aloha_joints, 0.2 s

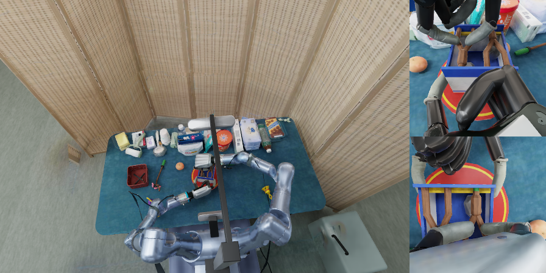R joints 59 -88 51 -71 -38 -26 -85, 413 25 146, -18 9 -98, 20 98 5, 8, tips -7 96 110, -23 112 141, -32 80 99, -43 85 79, -59 88 69. L joints -11 -117 -57 -72 -145 50 38, 365 11 117, 84 -18 -50, -21 -98 0, 94, tips 19 72 138, 29 156 143, 27 81 76, 46 85 70, 60 86 57. Camera -117 35 1324, 54 -3 -84, -8 -100 -2
[-0.195, -2.047, -1.003, -1.256, -2.536, 0.880, 0.663, 0.89, 0.019, 0.072, 0.138, 0.029, 0.156, 0.143, 0.027, 0.081, 0.076, 0.046, 0.085, 0.070, 0.060, 0.086, 0.057, 1.029, -1.544, 0.891, -1.238, -0.669, -0.457, -1.492, 0.07, -0.007, 0.096, 0.110, -0.023, 0.112, 0.141, -0.032, 0.080, 0.099, -0.043, 0.085, 0.079, -0.059, 0.088, 0.069]

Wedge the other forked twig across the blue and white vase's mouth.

[-0.195, -2.047, -1.003, -1.256, -2.535, 0.881, 0.664, 0.89, 0.019, 0.072, 0.138, 0.029, 0.155, 0.143, 0.027, 0.081, 0.076, 0.046, 0.085, 0.070, 0.060, 0.086, 0.057, 1.032, -1.534, 0.886, -1.245, -0.670, -0.458, -1.482, 0.06, -0.007, 0.096, 0.110, -0.023, 0.112, 0.142, -0.032, 0.080, 0.099, -0.043, 0.085, 0.079, -0.059, 0.088, 0.069]
